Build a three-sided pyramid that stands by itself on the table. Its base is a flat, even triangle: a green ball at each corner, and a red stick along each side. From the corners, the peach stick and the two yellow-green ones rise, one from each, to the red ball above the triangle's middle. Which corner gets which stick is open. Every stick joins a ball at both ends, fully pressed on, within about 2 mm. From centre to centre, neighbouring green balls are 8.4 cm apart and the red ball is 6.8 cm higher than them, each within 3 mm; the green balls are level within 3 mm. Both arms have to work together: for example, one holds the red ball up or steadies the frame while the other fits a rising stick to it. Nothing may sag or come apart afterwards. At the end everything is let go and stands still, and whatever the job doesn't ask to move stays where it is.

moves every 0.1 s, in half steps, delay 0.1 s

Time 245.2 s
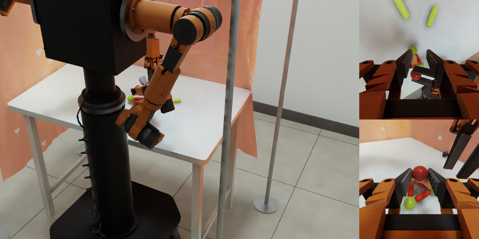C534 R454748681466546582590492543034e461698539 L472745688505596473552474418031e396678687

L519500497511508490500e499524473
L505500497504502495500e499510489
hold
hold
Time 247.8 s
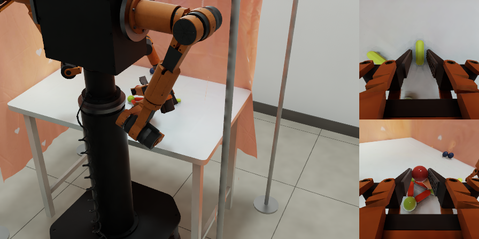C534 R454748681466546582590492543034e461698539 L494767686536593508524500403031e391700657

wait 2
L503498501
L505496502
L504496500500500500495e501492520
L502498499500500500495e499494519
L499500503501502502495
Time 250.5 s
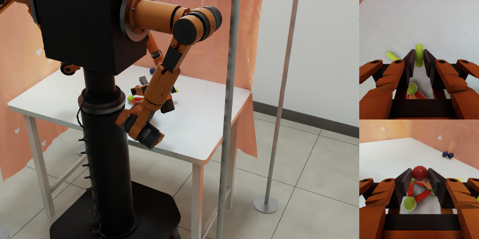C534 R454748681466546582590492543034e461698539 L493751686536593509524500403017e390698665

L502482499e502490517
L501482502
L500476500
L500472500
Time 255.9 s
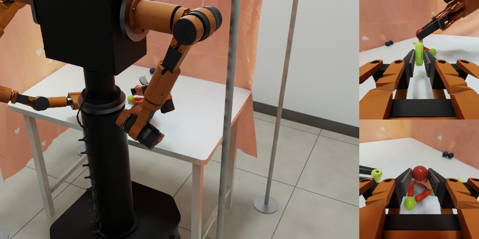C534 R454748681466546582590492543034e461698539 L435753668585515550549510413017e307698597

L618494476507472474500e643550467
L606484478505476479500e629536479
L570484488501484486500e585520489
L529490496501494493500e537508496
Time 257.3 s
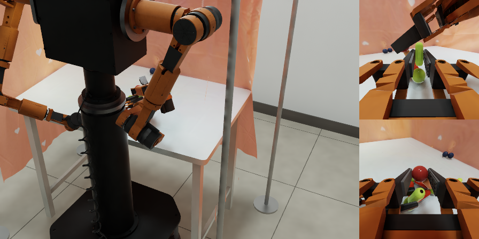C534 R454748681466546582590492543034e461698539 L457751670577500564564504423017e333707594

hold
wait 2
L500502500e504500498
L502504499e506500499
L504504498e505502502
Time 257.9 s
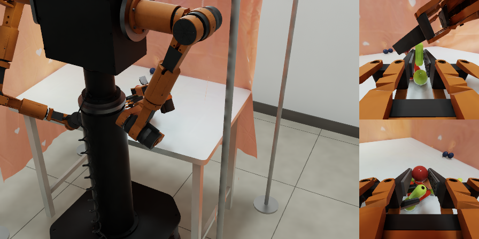C534 R454748681466546582590492543034e461698539 L457751670577500564564504423017e333707595

Le503502501
hold
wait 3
L501500502e503500496
L504498503e504500498
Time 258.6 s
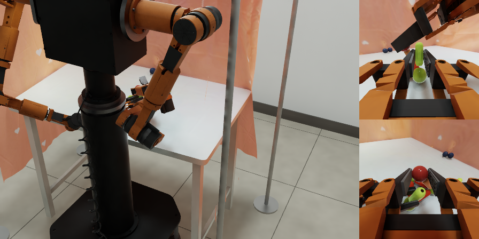C534 R454748681466546582590492543034e461698539 L457752670577500564564504423017e333707594

L504498503e502500499
Le500500500
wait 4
L500504500e502500499
L500514500e505502504
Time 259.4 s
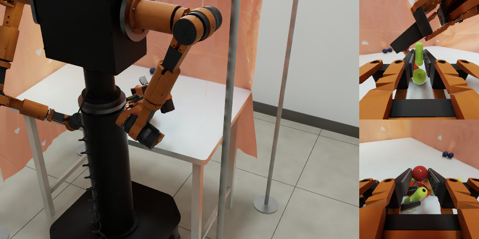C534 R454748681466546582590492543034e461698539 L458752670577500564564504423017e334707594

L500516500e505504509
L500506500e503502505
hold
hold
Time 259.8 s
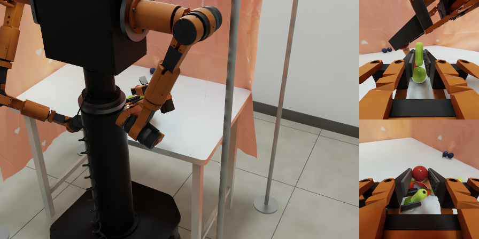C534 R454748681466546582590492543034e461698539 L458753670577500564564504423017e335708595

hold
hold
L496502502e499500498
L493504504e496500500
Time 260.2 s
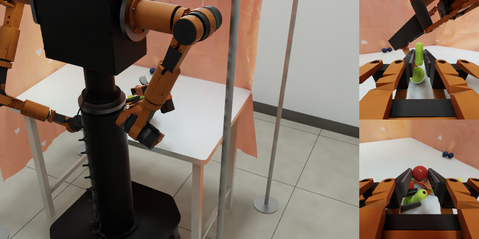C534 R454748681466546582590492543034e461698539 L458753671577500564564504423017e335708595

L493502504e495500503
Le496500502
hold
hold
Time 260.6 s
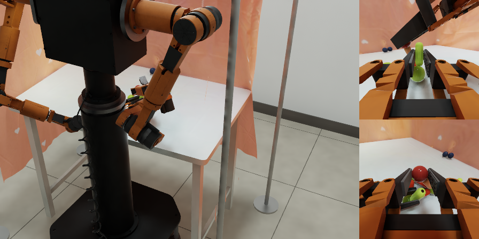C534 R454748681466546582590492543034e461698539 L457754671577500564564504423017e334708595

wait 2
L501494497503500505500
L503488496506500511500
L499486494507500512500
L495486496507498512500
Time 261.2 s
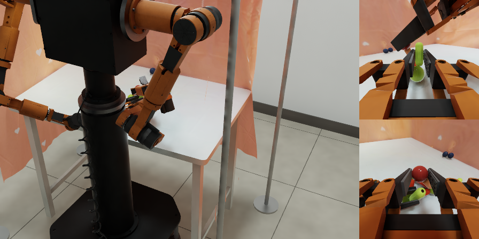C534 R454748681466546582590492543034e461698539 L457752670577503564563511423017e334706592

L495494498504500507500
hold
hold
hold
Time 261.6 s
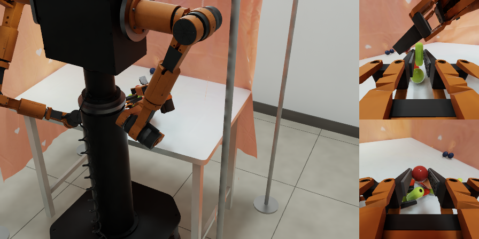C534 R454748681466546582590492543034e461698539 L456751670577504564563514424017e333705590

hold
L499498498503502501500e496502505
L497498499511508503500e483506523
L496498500514510504500e479508529
L497498499508506502500e488504515
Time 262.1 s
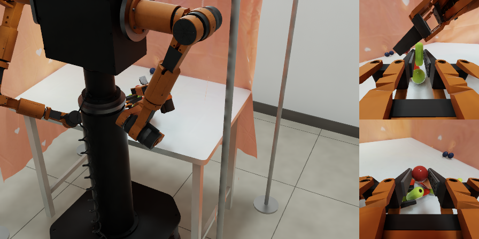C534 R454748681466546582590492543034e461698539 L455751670579502561560519422017e331706591

hold
hold
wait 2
L500506500e503502501
L500516500e507504505
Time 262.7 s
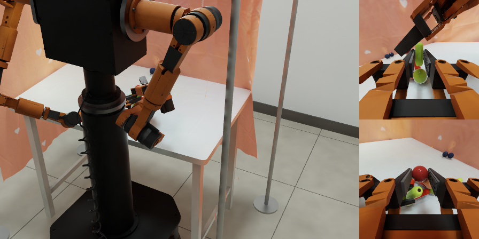C534 R454748681466546582590492543034e461698539 L455752669580502560559520422017e330706593

L502516499e506504508
L502508499e503502505
hold
hold
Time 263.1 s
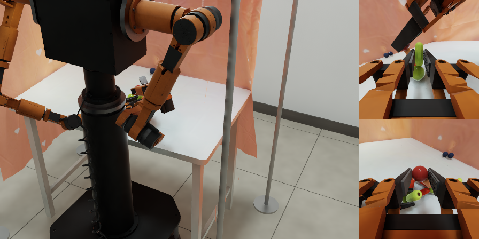C534 R454748681466546582590492543034e461698539 L456753669580502560559521422017e331707594

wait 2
L499500503e501500497
L497500506e500500500
L498498505e499500503
Le498500501
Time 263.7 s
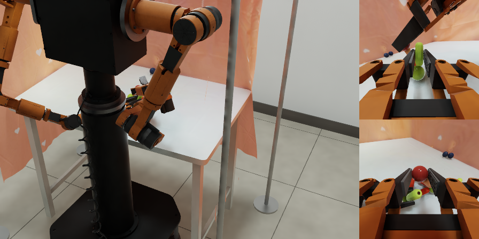C534 R454748681466546582590492543034e461698539 L455754670580502560559520422017e331707594

hold
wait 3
L502500499510500506500e505500497
L503502496530500518500e513502495
L503502494533502519500e514502497
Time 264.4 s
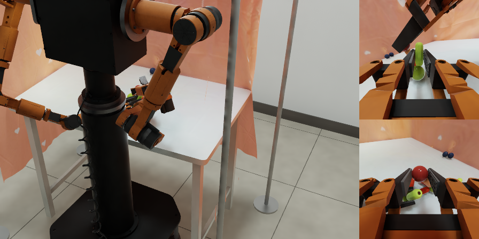C534 R454748681466546582590492543034e461698539 L456754669580501560557532424017e332707594

L503500496515502508500e509502500
hold
hold
hold
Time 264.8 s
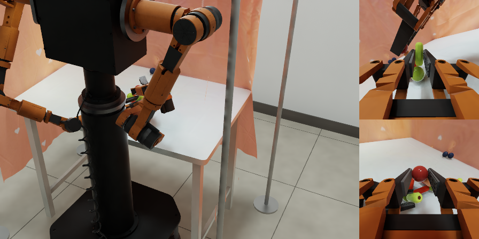C534 R454748681466546582590492543034e461698539 L456754669580499560555540426017e333707593

hold
L500494500
L500488500
L501492502
L499498503
L500498504498500501500
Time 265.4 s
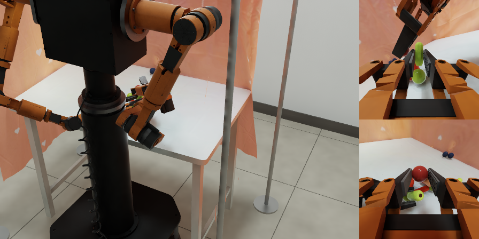C534 R454748681466546582590492543034e461698539 L456752670580499560555539426017e333706593

L500498504
L497498504
L497498504498500501500
hold
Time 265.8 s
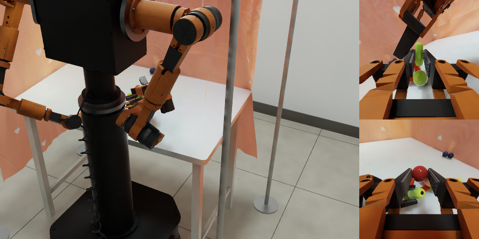C534 R454748681466546582590492543034e461698539 L456751671580500559555539426017e333706593

hold
hold
hold
L499502498e501500497
L496502497502500499500e501500502
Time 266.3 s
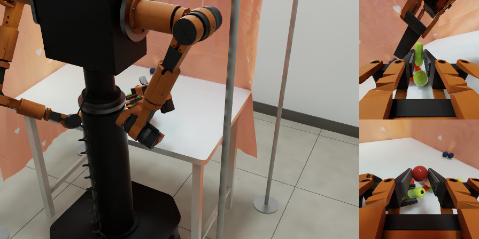C534 R454748681466546582590492543034e461698539 L456751671580500560555539426017e332706593

L496502497e500502504
Le499502503
hold
hold
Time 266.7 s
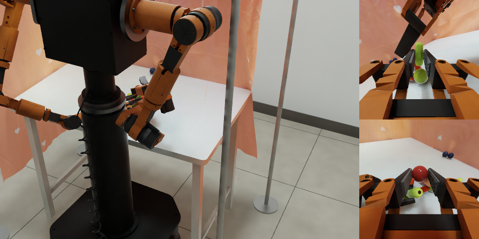C534 R454748681466546582590492543034e461698539 L455752670580500560555539426017e332706593

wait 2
L501502502e503500501
L503502501e505502502
L503502501e505502502
Le503502501
hold
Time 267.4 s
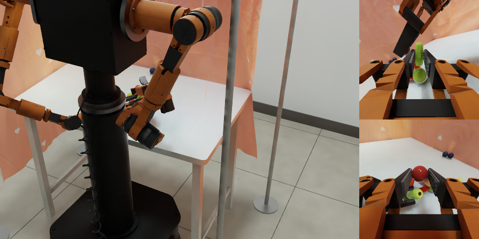C534 R454748681466546582590492543034e461698539 L455752670580500560555539426017e332706593

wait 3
L498502501e503500501
L498506501e501502502
L498506501e502502504
Le501502502
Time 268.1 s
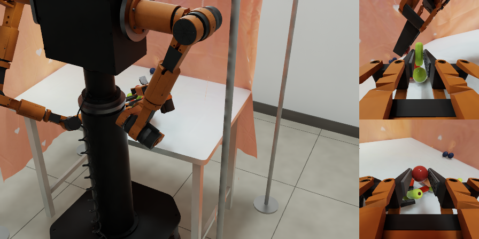C534 R454748681466546582590492543034e461698539 L455753670580499560555539426017e333706593

hold
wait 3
L499502498e502500499
L499506498e503502501
L500506500e504502503
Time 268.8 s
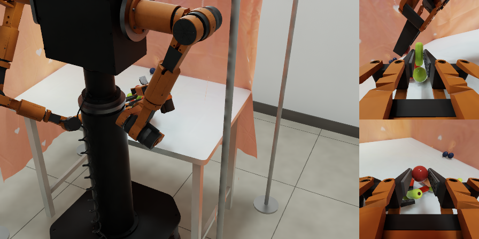C534 R454748681466546582590492543034e461698539 L455753670580499560555539426017e333706593

Le501502502
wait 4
L501500497e504500498
L503500494e505500497
L505502493e505500497
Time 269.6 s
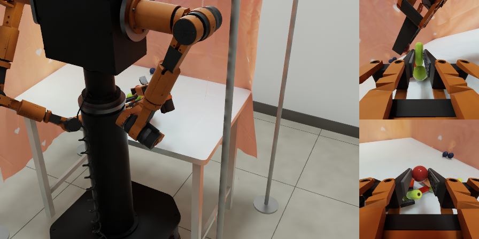C534 R454748681466546582590492543034e461698539 L455754670580499560555539426017e333707593

Le504500500
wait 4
R500498500e498500501
R499494498e500500500
R499494498e500500500
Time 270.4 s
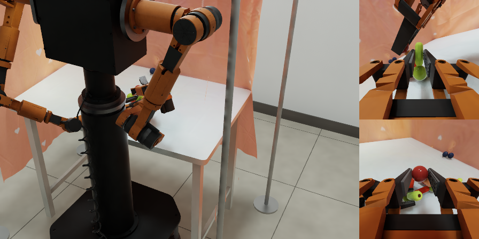C534 R454747681466546582590492542034e461698539 L456754670580499560555540427017e334707593

Re500500500
hold
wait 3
L498498501496500497500
L499496503493500495500
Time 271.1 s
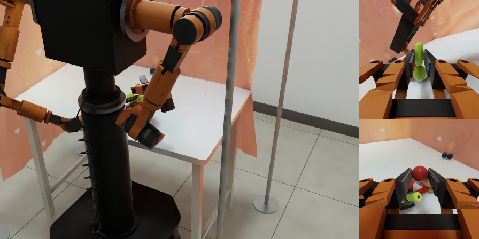C534 R454746681466546582590491542034e461698539 L456754670580499560555538426017e333707593

L499496503486502491500
L499496503481502490500
L499498503480502488500
L499498503480502488500
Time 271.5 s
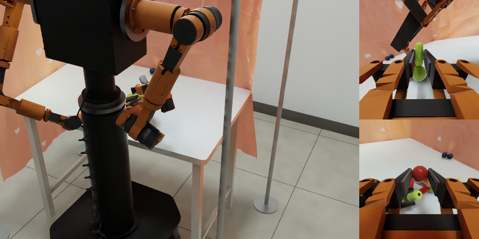C534 R454746681466546582590491542034e461698539 L455753670581501559557524421017e332707594

L498498501490502494500
hold
hold
hold
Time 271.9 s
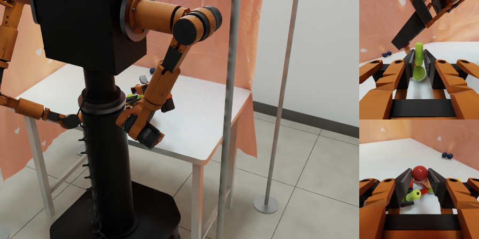C534 R454746681466546582590491542034e461698539 L455754670581502558557519420017e330707596

hold
L501498502493500495500
L502498504484500491500
L499500503481502490500
L499500503483502489500
L499500503484502491500
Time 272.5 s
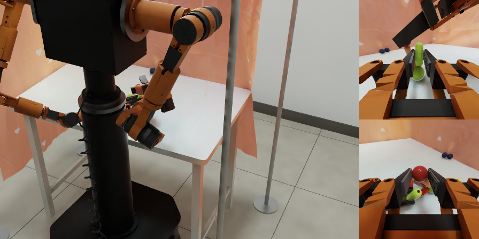C534 R454746681466546582590491542034e461698539 L455753670582502557557504418017e328707597

L500498504483502489500
L500500504483502489500
L500500504483504489500
L499500503483504489500
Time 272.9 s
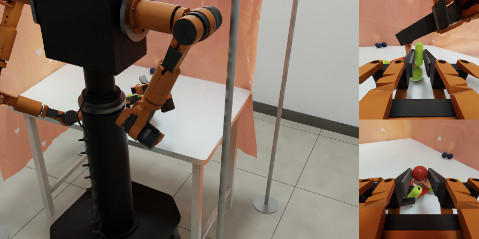C534 R454746681466546582590491542034e461698539 L455753671583503555555488417017e326708601

L499502503484502491500
L499502503481502490500
L499502503481502490500
L500502504483502489500
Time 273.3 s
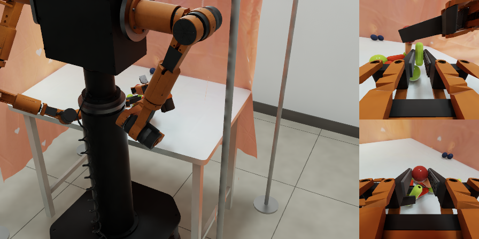C534 R454746681466546582590491542034e461698539 L455753672585504553552472419017e324708605

L500502504483502489500
L499500503490502494500
hold
hold
